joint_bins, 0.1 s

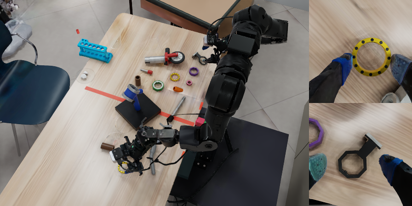R joints -41 39 14 76 13 22 8, 166 -341 58, 67 10 -73, 35 -92 20, 63. L joints -4 -7 -15 74 -13 27 47, 279 310 37, 35 35 -87, 71 -71 0, 45. Camera -20 739 1240, 21 -52 -83, -93 -38 0

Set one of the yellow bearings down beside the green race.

143 128 125 136 138 128 99 176 140 131 139 145 132 122 128 0
